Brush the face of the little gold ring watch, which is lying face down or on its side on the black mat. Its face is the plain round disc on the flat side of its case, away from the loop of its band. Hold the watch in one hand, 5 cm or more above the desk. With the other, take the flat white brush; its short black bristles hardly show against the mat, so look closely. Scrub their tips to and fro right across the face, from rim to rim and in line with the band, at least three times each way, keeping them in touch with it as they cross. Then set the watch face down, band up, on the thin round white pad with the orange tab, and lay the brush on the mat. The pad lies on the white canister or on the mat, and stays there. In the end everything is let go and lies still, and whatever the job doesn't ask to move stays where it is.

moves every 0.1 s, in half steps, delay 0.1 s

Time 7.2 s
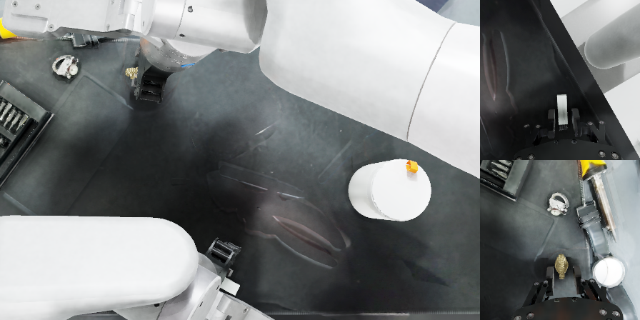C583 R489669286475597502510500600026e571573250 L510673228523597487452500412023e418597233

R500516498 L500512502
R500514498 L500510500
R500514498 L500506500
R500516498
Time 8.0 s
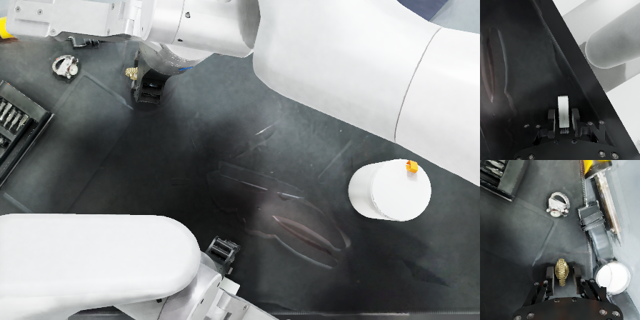C583 R489673286475597502510500600026e570575250 L510676228523597488452500412023e418598233

R500504498 L500506500
R499504496 L500506500
R500500500 L500500500
R500500500
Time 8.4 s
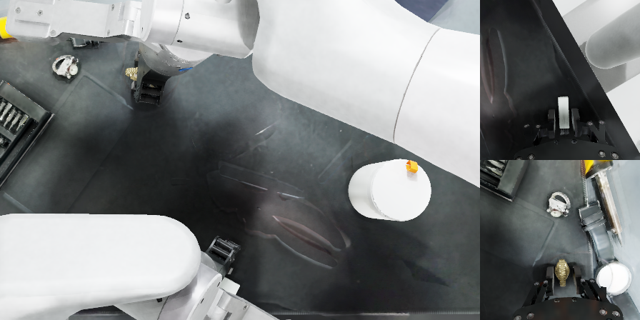C583 R489673286475597502510500600026e570575250 L510676228523597488452500413023e418598233

hold
hold
R500500500500500500474 L500502500500500500478
R500500500500500500474 L500502500500500500478
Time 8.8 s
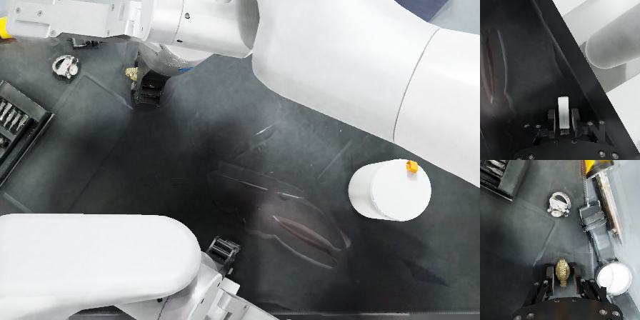C583 R489673286475597502510500600015e569575250 L510676228523597488452500412012e418598233

R500500500500500500486 L500502500500500500489
R500500500500500500494 L500502500500500500490
R500500500500500500494 L500500500500500500490
R500500500500500500494
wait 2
R502486500 L503476506502506498490
R504472497498502500494 L504452511503510493490
